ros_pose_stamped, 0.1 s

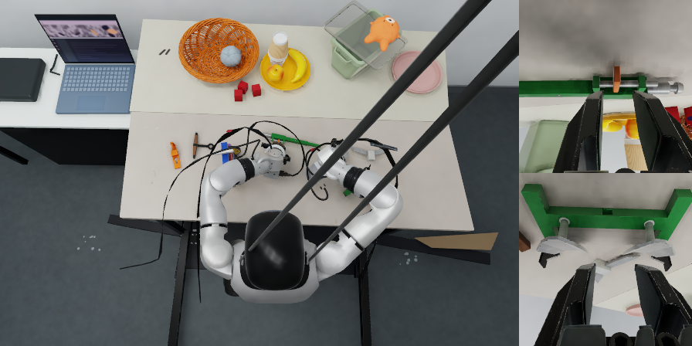R 308 -214 95, 26 -43 -87, 86 52 0, 31. L 392 -25 33, 64 -12 -76, 22 98 3, 22. Camera -37 39 1046, 31 0 -95, 1 -100 1
right_pose: {position: {x: 0.3077, y: -0.2140, z: 0.0951}, orientation: {x: 0.475, y: 0.841, z: -0.128, w: 0.225}}
right_gripper: {position: 0.0306}
left_pose: {position: {x: 0.3924, y: -0.0247, z: 0.0334}, orientation: {x: 0.108, y: 0.932, z: -0.027, w: 0.346}}
left_gripper: {position: 0.0217}

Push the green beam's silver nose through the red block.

right_pose: {position: {x: 0.3076, y: -0.2139, z: 0.0950}, orientation: {x: 0.476, y: 0.841, z: -0.128, w: 0.225}}
right_gripper: {position: 0.0317}
left_pose: {position: {x: 0.3974, y: -0.0243, z: 0.0243}, orientation: {x: 0.110, y: 0.932, z: -0.027, w: 0.343}}
left_gripper: {position: 0.0211}
